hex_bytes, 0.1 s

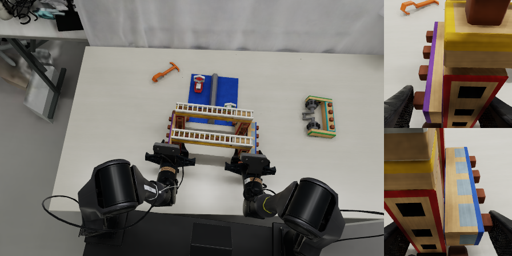R 209 875 282, 7 49 87, 100 1 -9, 74. L -50 873 311, 7 49 87, 99 4 -10, 61. Camera 950, 2 92 39, 100 -2 0

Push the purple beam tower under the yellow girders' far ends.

800800800800800800A89800800800800800800363
